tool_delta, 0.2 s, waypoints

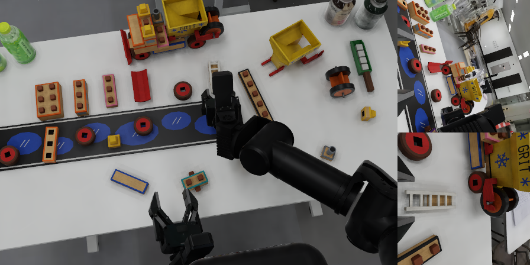R 50 1065 453, -7 64 76, 100 0 10, 45. L -62 951 162, -23 17 96, 94 31 17, 63. Camera 1113, 0 95 31, 100 0 0

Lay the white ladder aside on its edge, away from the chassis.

R500500508500500500501 L500500500500500500501
